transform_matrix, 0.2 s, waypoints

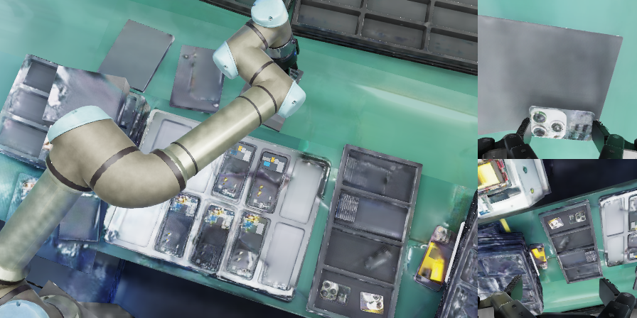R 374 -327 422, 47 0 -88, -2 100 -1, 88. L 865 154 31, 7 -25 -97, 96 28 0, 71. Camera 295 -78 1383, 22 15 -96, 58 -82 0
right matrix: -0.884 -0.019 0.467 0.374 -0.021 1.000 0.001 -0.327 -0.467 -0.008 -0.884 0.422; gripper: 0.088
left matrix: -0.274 0.959 0.069 0.865 0.927 0.282 -0.247 0.154 -0.256 -0.004 -0.967 0.031; gripper: 0.071

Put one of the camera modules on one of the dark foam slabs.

left matrix: -0.272 0.960 0.068 0.865 0.928 0.281 -0.247 0.154 -0.256 -0.004 -0.967 0.021; gripper: 0.062
